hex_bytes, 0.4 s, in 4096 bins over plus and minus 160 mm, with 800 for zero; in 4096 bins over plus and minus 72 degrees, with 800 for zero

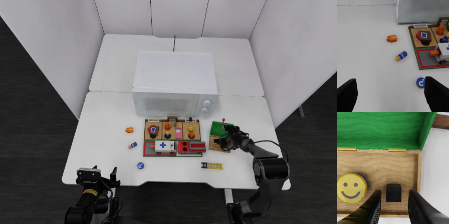R 348 1033 424, 5 96 27, 99 0 -17, 30. L -239 821 223, 8 58 81, 100 -3 -8, 75. Camera 1073, 2 85 52, 100 -2 0

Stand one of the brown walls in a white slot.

6617743C78848EA6D2AE58C2934B987D54FE64D412
